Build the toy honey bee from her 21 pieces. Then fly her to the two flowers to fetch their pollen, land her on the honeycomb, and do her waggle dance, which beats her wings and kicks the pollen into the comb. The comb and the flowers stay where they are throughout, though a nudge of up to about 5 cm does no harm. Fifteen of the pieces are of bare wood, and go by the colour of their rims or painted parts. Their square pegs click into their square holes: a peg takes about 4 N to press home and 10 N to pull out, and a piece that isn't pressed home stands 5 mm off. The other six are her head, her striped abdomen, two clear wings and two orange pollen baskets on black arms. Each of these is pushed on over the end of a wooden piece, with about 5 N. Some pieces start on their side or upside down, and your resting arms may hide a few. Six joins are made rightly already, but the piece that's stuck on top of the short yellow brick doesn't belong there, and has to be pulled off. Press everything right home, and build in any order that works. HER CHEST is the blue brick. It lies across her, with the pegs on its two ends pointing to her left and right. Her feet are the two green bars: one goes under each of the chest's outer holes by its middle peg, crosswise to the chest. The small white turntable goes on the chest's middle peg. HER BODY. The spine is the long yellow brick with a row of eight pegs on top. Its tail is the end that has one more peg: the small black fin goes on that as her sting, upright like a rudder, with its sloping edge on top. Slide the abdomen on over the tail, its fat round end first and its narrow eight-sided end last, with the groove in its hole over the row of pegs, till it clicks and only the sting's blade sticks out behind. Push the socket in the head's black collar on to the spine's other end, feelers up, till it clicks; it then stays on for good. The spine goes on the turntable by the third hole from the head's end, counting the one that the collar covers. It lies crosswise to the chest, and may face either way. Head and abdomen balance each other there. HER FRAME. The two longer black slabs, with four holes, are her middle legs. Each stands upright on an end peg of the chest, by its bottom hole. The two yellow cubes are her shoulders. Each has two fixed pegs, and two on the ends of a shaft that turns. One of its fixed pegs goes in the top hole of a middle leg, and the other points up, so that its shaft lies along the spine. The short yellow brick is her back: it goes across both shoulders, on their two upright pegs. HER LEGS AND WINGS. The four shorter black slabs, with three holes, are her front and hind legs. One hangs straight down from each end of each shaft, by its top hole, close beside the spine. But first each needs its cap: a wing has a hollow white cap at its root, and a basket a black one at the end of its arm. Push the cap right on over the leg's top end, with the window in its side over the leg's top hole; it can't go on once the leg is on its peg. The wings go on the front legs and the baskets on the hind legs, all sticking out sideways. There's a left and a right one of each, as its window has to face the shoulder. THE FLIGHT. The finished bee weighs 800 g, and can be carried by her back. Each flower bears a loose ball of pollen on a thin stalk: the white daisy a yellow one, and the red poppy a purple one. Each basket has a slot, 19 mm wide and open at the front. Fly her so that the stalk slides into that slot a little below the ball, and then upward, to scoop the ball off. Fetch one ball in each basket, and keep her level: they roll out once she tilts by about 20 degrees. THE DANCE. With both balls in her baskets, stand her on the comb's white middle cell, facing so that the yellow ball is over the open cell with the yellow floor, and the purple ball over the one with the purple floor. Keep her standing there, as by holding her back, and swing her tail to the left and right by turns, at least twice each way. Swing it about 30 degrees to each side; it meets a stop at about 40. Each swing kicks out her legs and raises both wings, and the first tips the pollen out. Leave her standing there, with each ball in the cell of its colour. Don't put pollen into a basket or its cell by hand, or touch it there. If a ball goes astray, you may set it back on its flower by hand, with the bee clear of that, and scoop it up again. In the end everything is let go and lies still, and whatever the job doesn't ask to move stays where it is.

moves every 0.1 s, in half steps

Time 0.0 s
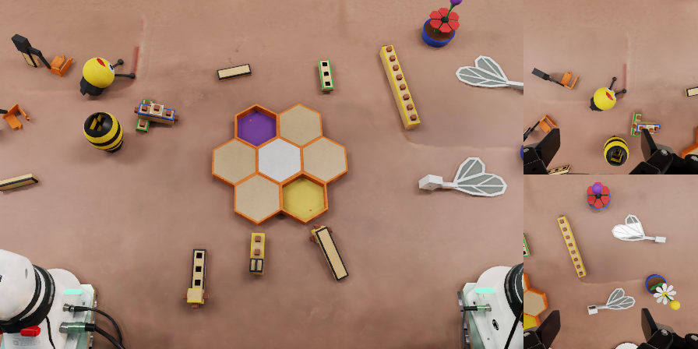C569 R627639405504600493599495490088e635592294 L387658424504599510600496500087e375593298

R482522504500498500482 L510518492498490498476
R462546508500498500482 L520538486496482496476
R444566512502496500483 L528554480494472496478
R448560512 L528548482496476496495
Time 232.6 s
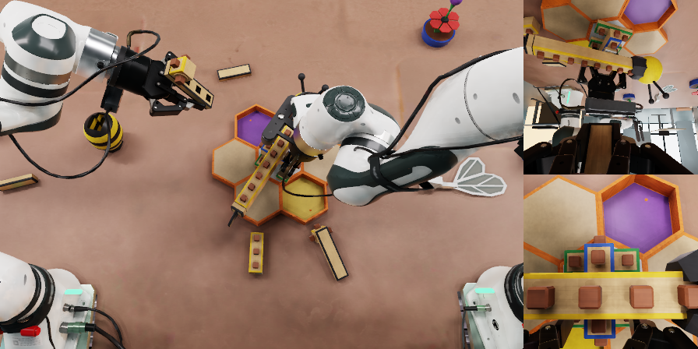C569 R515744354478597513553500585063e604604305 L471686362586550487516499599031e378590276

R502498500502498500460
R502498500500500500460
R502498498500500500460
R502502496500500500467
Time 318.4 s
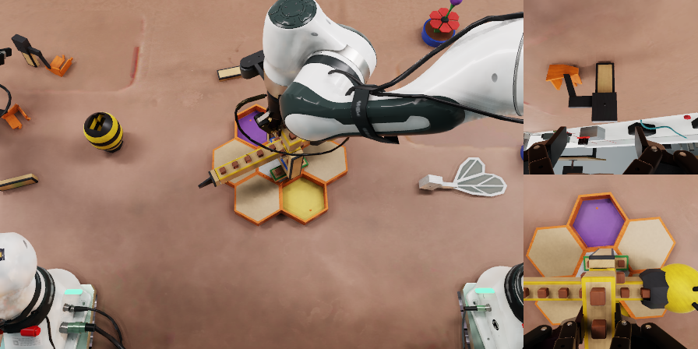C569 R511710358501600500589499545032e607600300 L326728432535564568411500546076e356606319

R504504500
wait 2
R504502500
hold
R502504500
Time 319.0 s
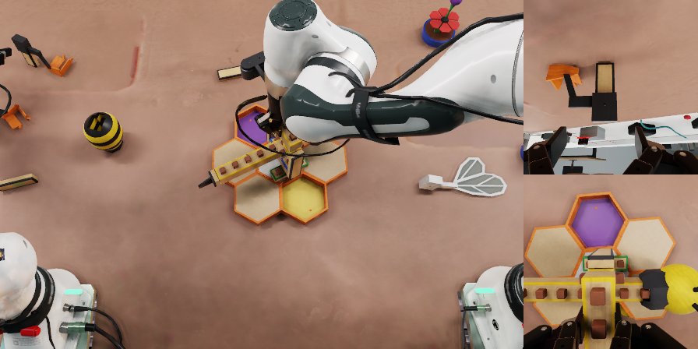C569 R511711358501600500589499545032e607600300 L326728432535564568411500546076e356606319

hold
hold
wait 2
R502510500500500502490
R500522498498502506490
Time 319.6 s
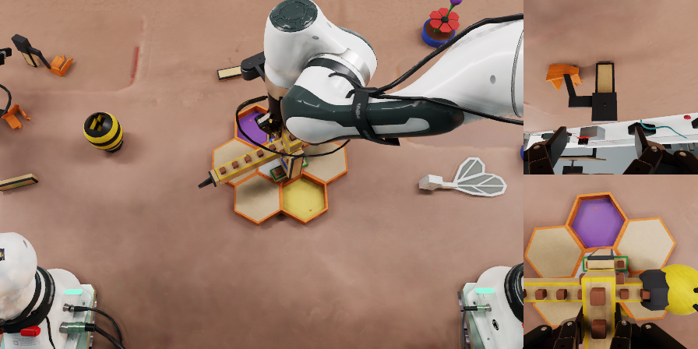C569 R511712358500600500589499545032e607600300 L326728432535564568411500546076e356606319

R502528498
R504530496
R508534494496502500490
R508538492494502500490
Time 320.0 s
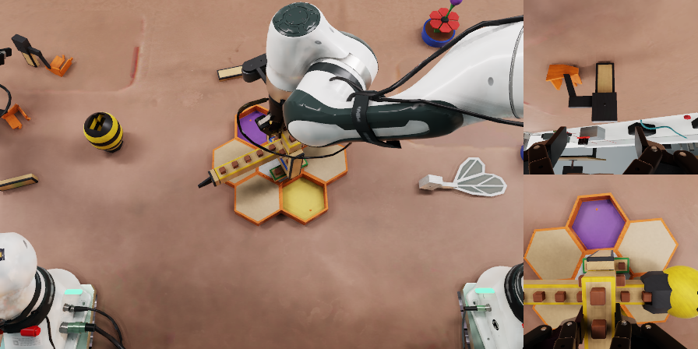C569 R511713359499600501589500545032e607600300 L326728432535564568411500546076e356606319

R508540494494498502490
R508548492492496504490
R510560490488500500490
R512572490484504496490
R512572490488506492490
R512572488492506490490
R512572488494500494490
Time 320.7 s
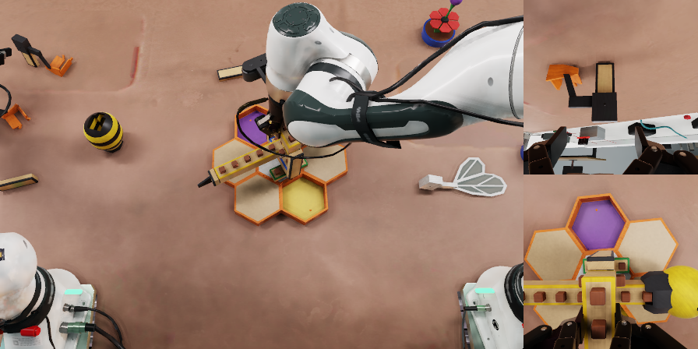C569 R511713358499600501590500544032e607600300 L326728432535564568411500546076e356606319

R514572490496494498490
R512558492494496498490
R510542494492498498490
R506518496494498500490
R504494498496498502490
R504494498
R504494498
R504494498
R504494498
R504494498
R504494498
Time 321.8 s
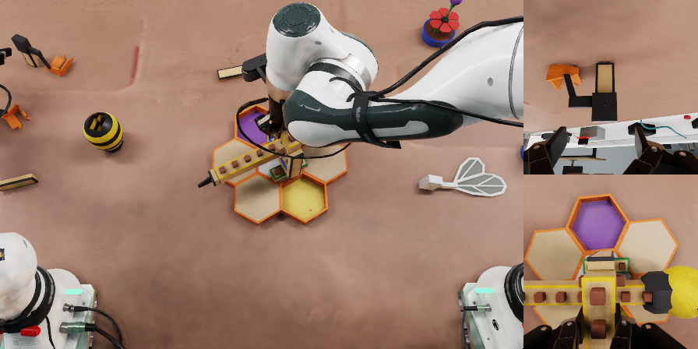C569 R511713359499600501590501544032e607600300 L326728432535564568411500546076e356606319

R502494496
R502496496
R502496494
R502496494
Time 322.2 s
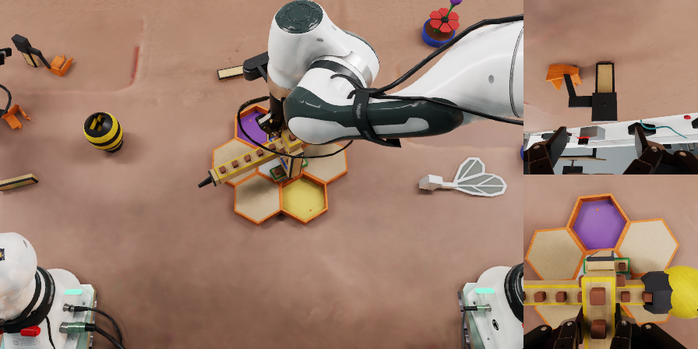C569 R511713359498600500590502544032e607600300 L326728432535564568411500546076e356606319

R502496494
R500496494
R500496494
R502496494
R502496494
R500496494
R500496496
R500496498
R500496500
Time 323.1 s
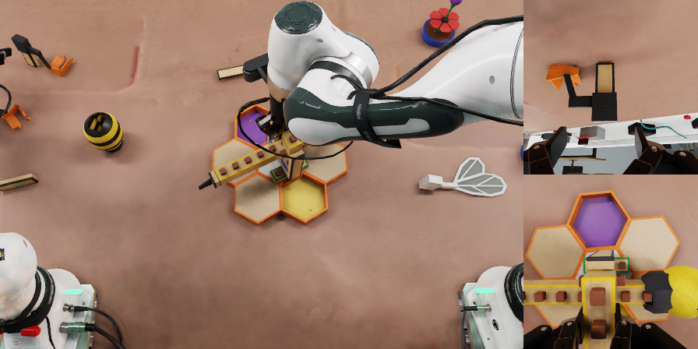C569 R511713358499600499589502545032e607600300 L326728432535564568411500546076e356606319

R500496502
R500496504
R500496506
R498496506
R498496504
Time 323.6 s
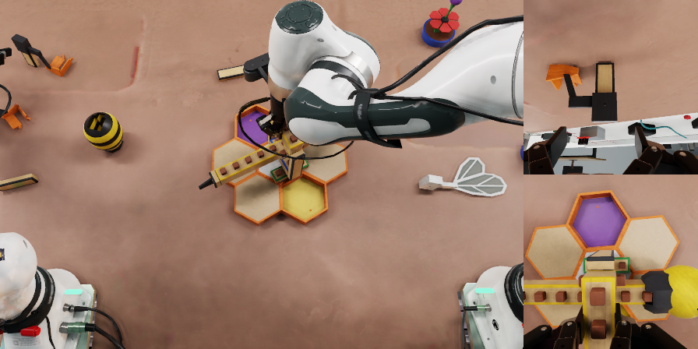C569 R512713358499600499590502544032e607600300 L326728432535564568411500546076e356606319

R498498502
hold
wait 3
L504512508498498498500
L508526514
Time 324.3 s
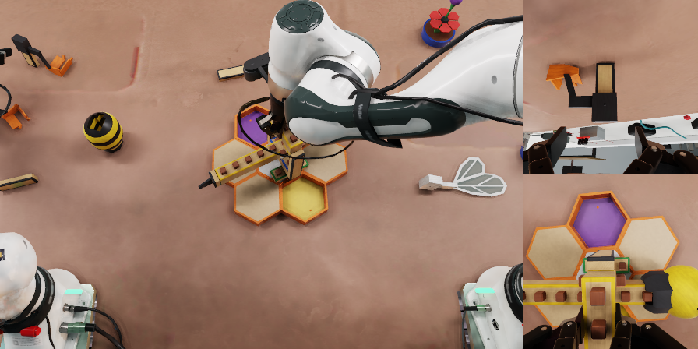C569 R512712358498600500590502545032e608600300 L327728432535564568411501546076e356607320

L512534526
L516542536
L516540544
L514536546
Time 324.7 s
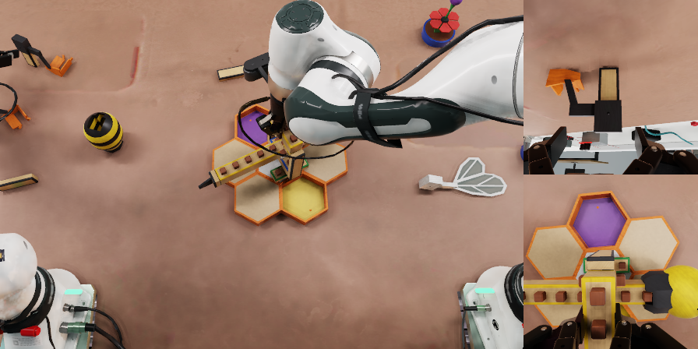C569 R512712358498600500590502545032e608600300 L329733434537565566412502547076e356609323

L510530542502494500500
L506524538502494500500
L502520532502492500500
L500518530502492500500
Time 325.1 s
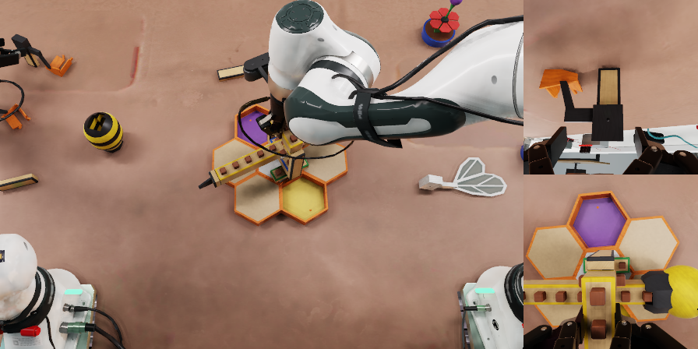C569 R512712358498600500590502545032e608600300 L331736438538565566412503548076e356612327

L500516528502492502500
L500516528502492502500
L502516528502492502500
L500514524504492502500
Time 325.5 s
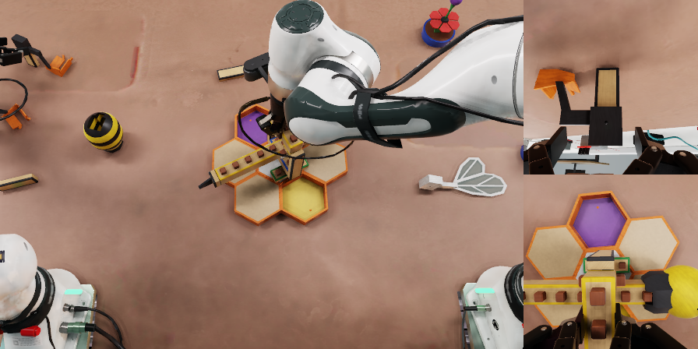C569 R512712358498600500590502545032e608600300 L332738440538565566412503547076e356613328

L498510520504494502500
L496508516502494502500
L496506514502494502500
L496504512502494502500
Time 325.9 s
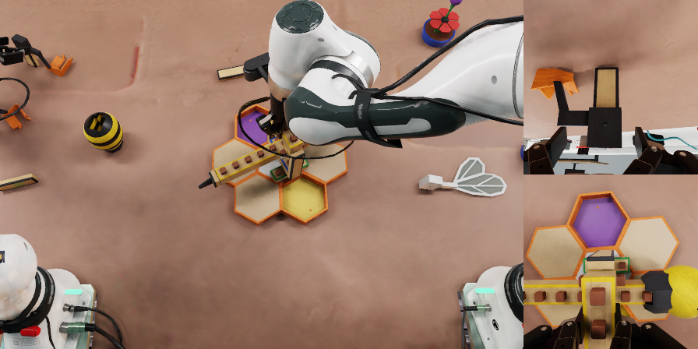C569 R512712358498600500590502545032e608600300 L332738440537565566412503547076e356614329

L496506512502494502500
L498506510502494502500
L498504508
L498504504
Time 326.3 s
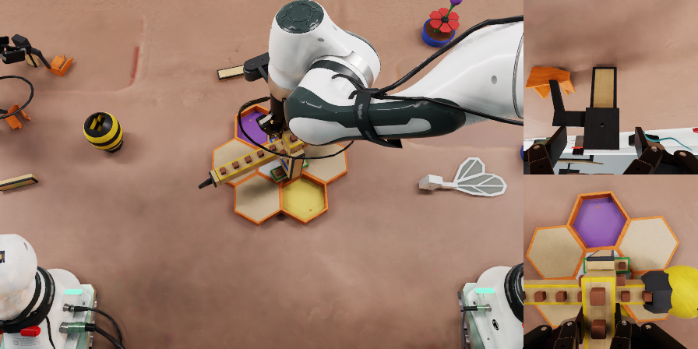C569 R512712358498600500590502545032e608600300 L332739442535565567410503544076e356614329

hold
hold
hold
hold
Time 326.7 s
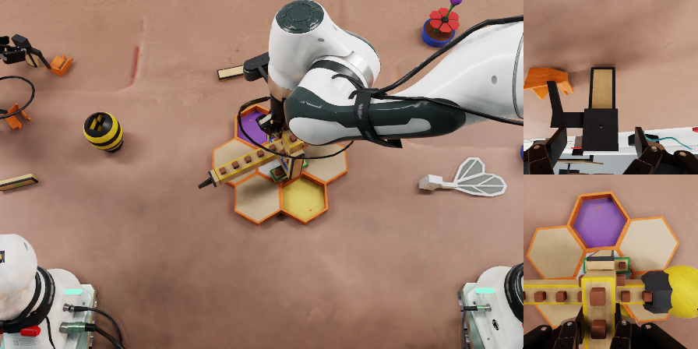C569 R512712358498600500590502545032e608600300 L332739442535565568410502544076e356615330

hold
hold
hold
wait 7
L502498498502502498460
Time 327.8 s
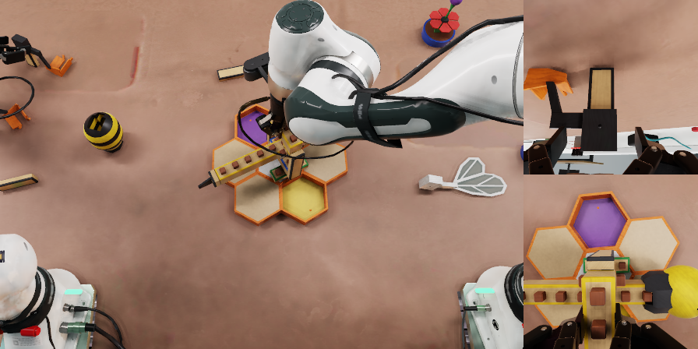C569 R512712358498600500590502545032e608600300 L331739442535565568410501544075e356615329

L502498498502502498460
L502498500500502498460
L504498500500502498460
L506498500500500498460
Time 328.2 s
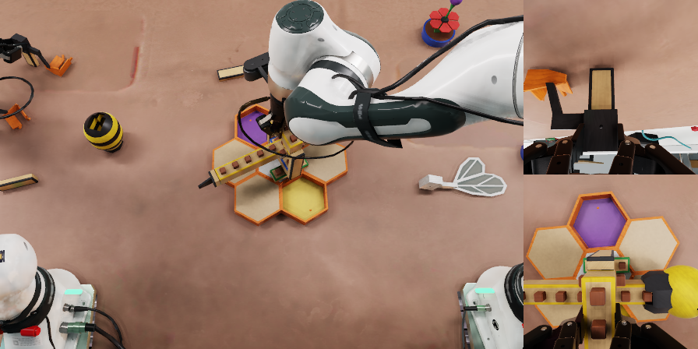C569 R512712358498600500590502545032e608600300 L331739442535564568410501545038e356615329

L504498500500500498462
L504498500500500500462
L502498498500500500462
L502500498
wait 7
R500480500500504500490 L502482498
R500462500500506500490 L502464498
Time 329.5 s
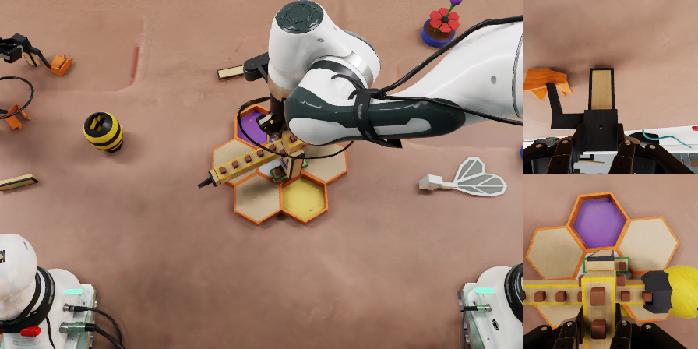C569 R511712358498600500590502544032e608600300 L331739442535564568411501545038e356614329

R498460498500520500490 L502448498
R498460494500528500490 L502436496
R504468490498524498490 L504448492
R506474486498530496490 L504466486
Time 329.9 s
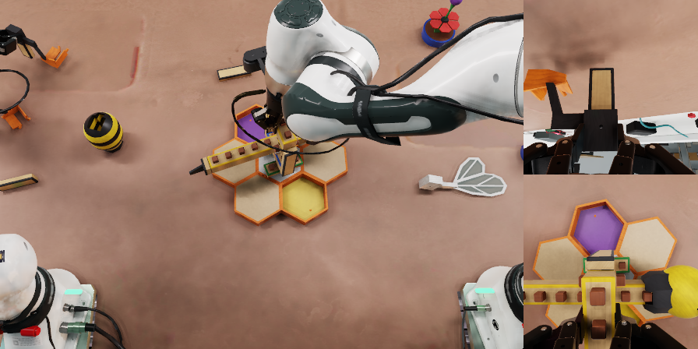C569 R509710359497600501595503532032e607600300 L331732444535562570410500544038e357612327

R508480484496538496490 L504484484492502498490
R506482486498546496490 L504496484492502500490
R504482486498548496490 L504500486492502500490
R504486490498544498490 L502498486492500500490
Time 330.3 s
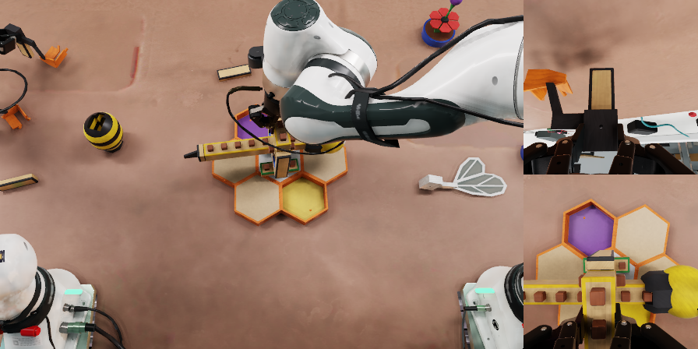C569 R508709358497600501599503510032e607600299 L331731443535563569411501545038e357611326

R504488492498542498490 L502496490
R506496494498530498490 L500494494
R506502496498518498490 L500496496
R506506496498510498490
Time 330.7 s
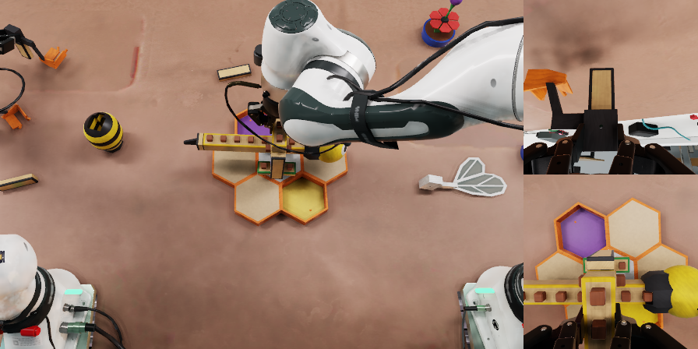C569 R508710358498600501600502495032e607600299 L332730442535564568411502545038e357610325

R506512496
R506516496
R506520496
R504518496
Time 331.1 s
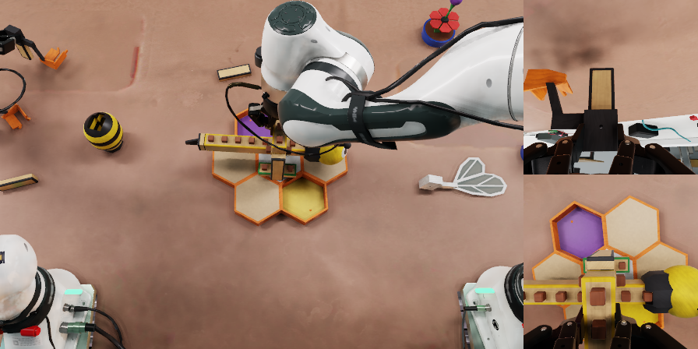C569 R508712358498600500600502494032e606600299 L332730442535565568410502545038e358610325

R504512496
R504506496
R506502496
R506500496
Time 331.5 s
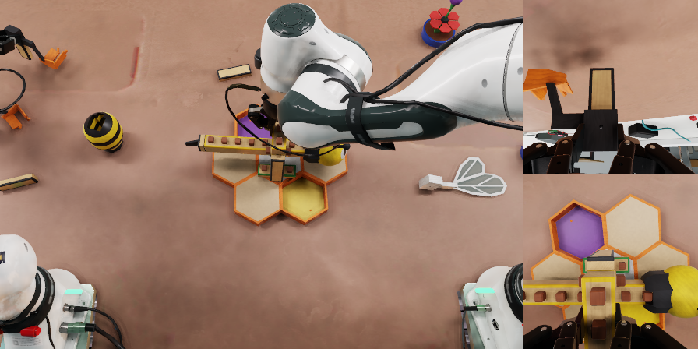C569 R508713358498600500600502493032e606601300 L332730442535565568410502544038e358610325

R506500496
R506500496
R506498496
R506498496
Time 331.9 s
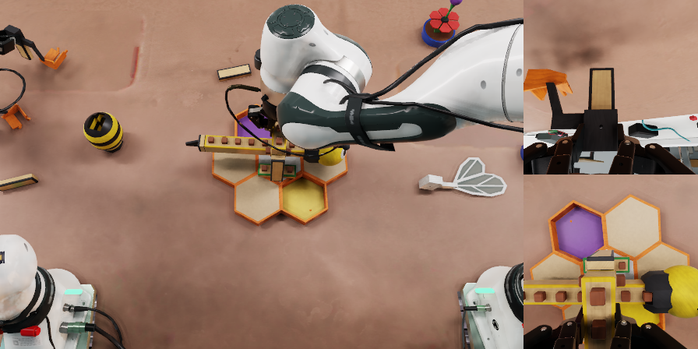C569 R508713358499600501600501493032e605601300 L332730442535565568410502544038e358610325

R506498496
R506498496
R506498496
R504498496
R504498496
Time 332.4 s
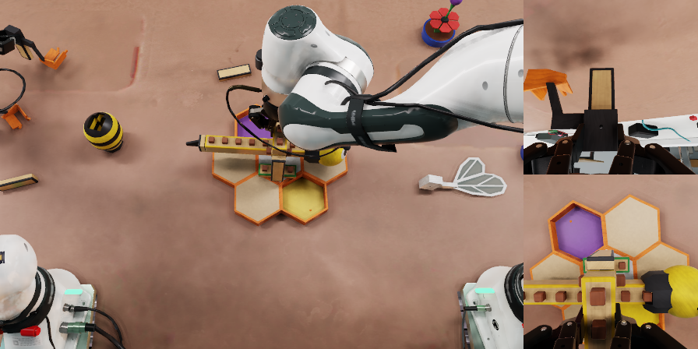C569 R509713357498600501600502493032e606600299 L332730442535565568410502544038e358610325

R502498498
hold
hold
hold
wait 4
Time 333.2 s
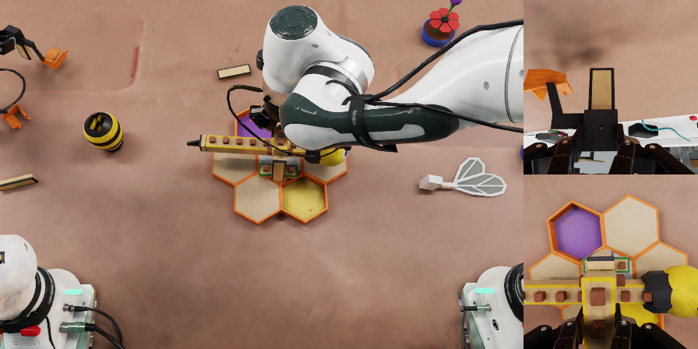C569 R509713357498600501600502493032e606600299 L332730442535565568410502544038e358610325

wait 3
L520462490502506498490
L540422478502510498490
L566388460502514498490
L586364444502518496490
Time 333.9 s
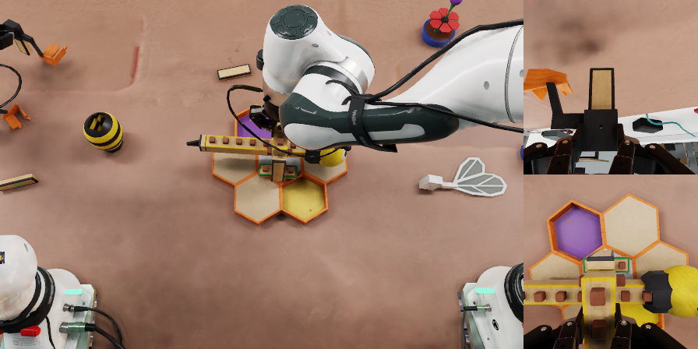C569 R509713357498600501600502493032e606600299 L335723442537565567412501548038e359607321

L576392440502514496490
L586398426502514494490
L594406416502518494490
L608406410500522494490
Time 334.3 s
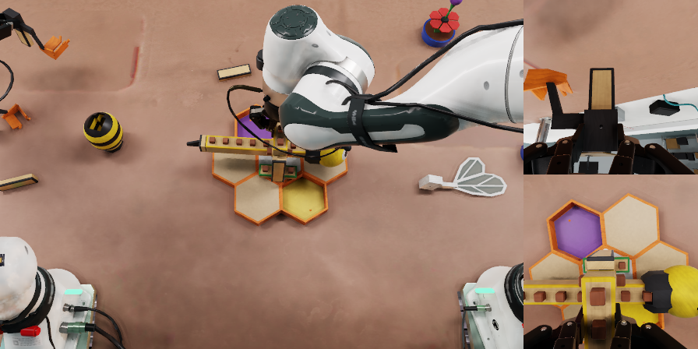C569 R509713357498600500600502493032e606600299 L345709436543563565416501555038e363599310

L618398406500524494490
L592422422500516496490
L596424420502518496490
L602426414502520496490
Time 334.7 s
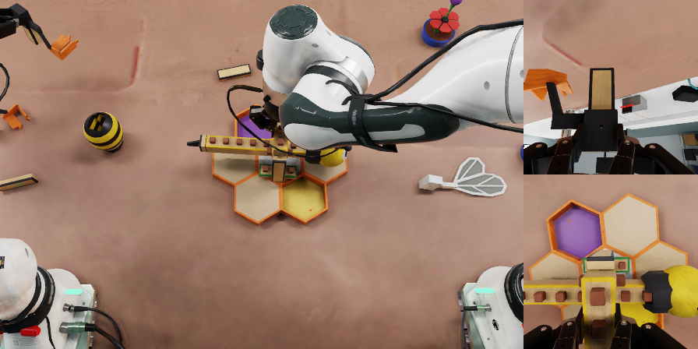C569 R509713357499600500600502493032e606600299 L358697428549562561422502562038e366593297

L604432414500522496490
L602432416500520496490
L596436418502518496490
L570454432502514496490
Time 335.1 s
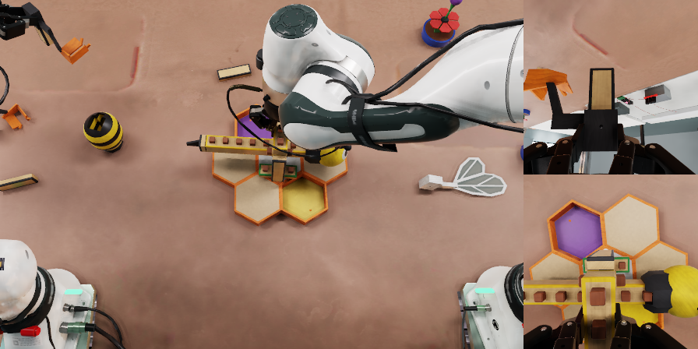C569 R509713357498600500600502493032e606600299 L371688420556561557428502569038e369591286

L570460432502514496490
L572462430500516496490
L584460428500518498490
L568464438500514498490
